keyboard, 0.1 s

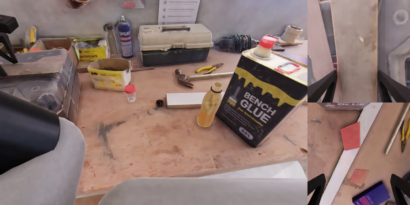R 449 118 407, -20 98 9, -48 -18 86, 89. L -400 226 362, 23 97 8, 10 6 -99, 56. Base. Camera 439, 0 71 70, 100 0 0

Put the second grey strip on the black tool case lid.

L> a3 f1 w1 k1 q2 x41
